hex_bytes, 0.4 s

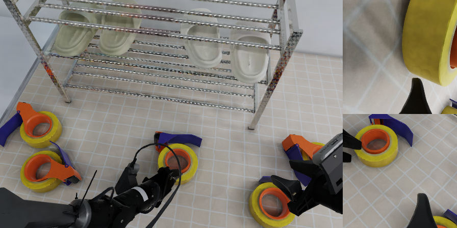R 242 535 200, -45 66 60, 80 0 60, 51. L 0 709 242, 58 62 53, 46 -78 42, 56. Camera 768, 0 84 55, 100 0 0

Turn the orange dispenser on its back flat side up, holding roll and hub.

80080080080080080080051588A919A2B575B5073C
